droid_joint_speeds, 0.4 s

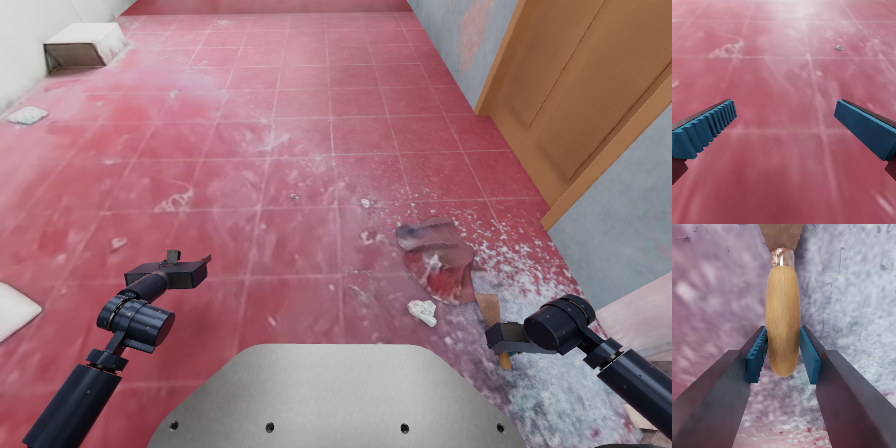R joints 105 -70 54 77 25 -79 -148, 374 -462 63, 0 0 -100, -8 -100 0, 28. L joints -79 -92 104 -101 22 43 -23, 589 423 192, 77 2 -64, 4 -100 1, 92. Torso joints 29. Base. Camera 156 2 918, 61 0 -79, 1 -100 0

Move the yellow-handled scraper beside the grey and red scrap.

[0.06, 0.10, -0.39, -0.05, 0.15, 0.23, -0.36, 1.00, 0.00, 0.00, 0.00, 0.00, 0.00, 0.00, 0.00, 0.00, 0.000, 0.000, 0.000, 0.000]
